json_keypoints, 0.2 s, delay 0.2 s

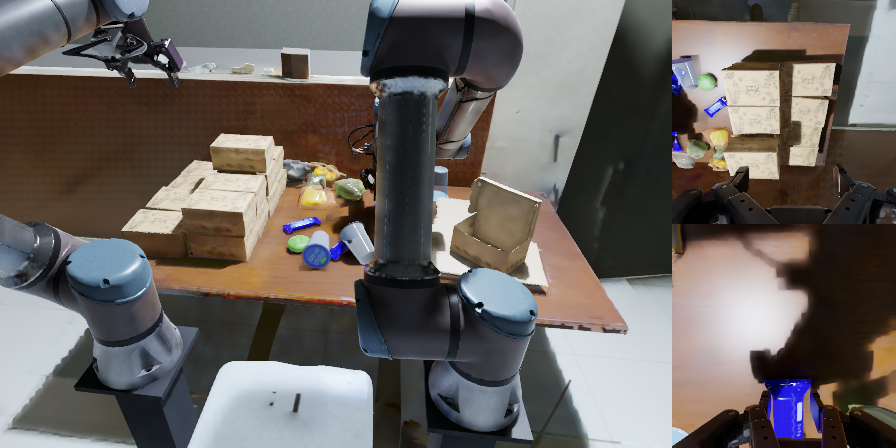R 631 -129 39, 25 0 -97, 3 100 0, 44. L 370 366 414, 46 0 -89, -2 100 -1, 87. Camera -491 -128 643, 84 11 -53, 13 -99 0
{"right": {"points": [601.3, -128.4, 154.9, 629.9, -160.8, 38.5, 631.6, -97.2, 38.7]}, "left": {"points": [314.2, 365.8, 520.5, 368.5, 419.7, 413.6, 370.9, 312.2, 414.7]}}

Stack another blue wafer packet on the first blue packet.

{"right": {"points": [545.4, -15.1, 208.5, 541.3, -47.2, 87.3, 576.6, 16.6, 91.2]}}
